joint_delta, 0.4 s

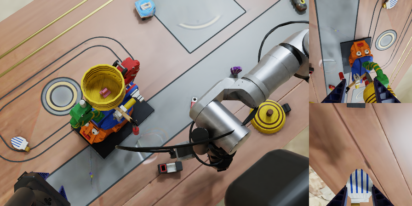R joints -95 -55 70 -126 -100 92 -59, 243 -113 83, -5 -4 -100, 89 -45 -3, 33. L joints -73 98 -32 -109 111 82 -47, 397 257 276, 38 -24 -89, 92 17 35, 39. Camera 142 183 1201, 26 -21 -94, -63 -78 0

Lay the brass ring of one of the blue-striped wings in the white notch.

R476550496524506511365467 L500500500500500500500499
